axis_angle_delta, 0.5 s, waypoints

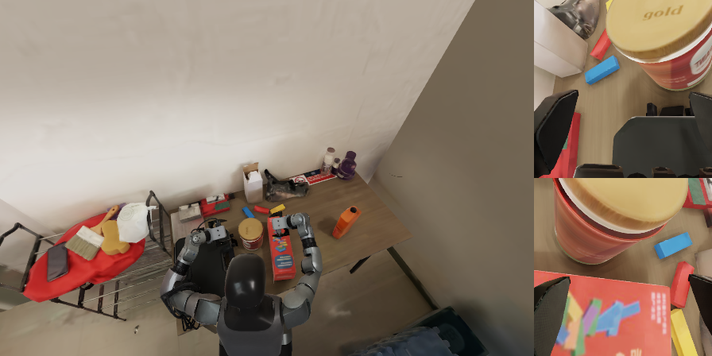R 379 -71 147, 16 72 -68, 90 18 40, 82. L 337 143 168, 53 -64 -55, -83 -28 -48, 82. Camera -127 -39 1082, 66 0 -75, 2 -100 1

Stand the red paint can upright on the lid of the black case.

right position: 0.8 0.7 0.5; rotation: -0.32 -0.87 0.37 3.5
left position: 0.1 -0.6 -1.0; rotation: 0.87 0.47 -0.15 5.8
